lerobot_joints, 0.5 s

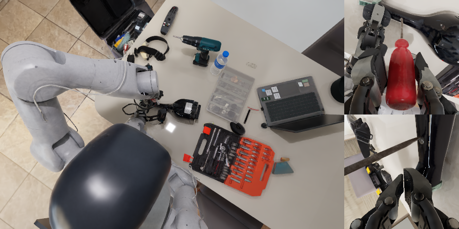R joints -61 -97 10 -87 50 20 -73, 344 190 49, 80 24 -55, -52 -15 -84, 0. L joints 114 77 -117 -118 -139 37 0, 345 139 188, 8 -1 -100, 66 -75 6, 33. Camera 199 -61 1086, 14 10 -99, 56 -83 0
{"right_j1.pos": -61.2, "right_j2.pos": -97.4, "right_j3.pos": 10.2, "right_j4.pos": -86.6, "right_j5.pos": 49.7, "right_j6.pos": 19.6, "right_j7.pos": -72.6, "right_grip.pos": 0, "left_j1.pos": 113.7, "left_j2.pos": 77.2, "left_j3.pos": -116.9, "left_j4.pos": -118.2, "left_j5.pos": -139.0, "left_j6.pos": 37.1, "left_j7.pos": -0.4, "left_grip.pos": 27}

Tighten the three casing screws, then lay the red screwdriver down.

{"right_j1.pos": -61.5, "right_j2.pos": -97.2, "right_j3.pos": 10.2, "right_j4.pos": -86.5, "right_j5.pos": 50.2, "right_j6.pos": 20.2, "right_j7.pos": -72.7, "right_grip.pos": 0, "left_j1.pos": 112.4, "left_j2.pos": 76.6, "left_j3.pos": -117.0, "left_j4.pos": -118.1, "left_j5.pos": -138.8, "left_j6.pos": 38.4, "left_j7.pos": -1.4, "left_grip.pos": 0}
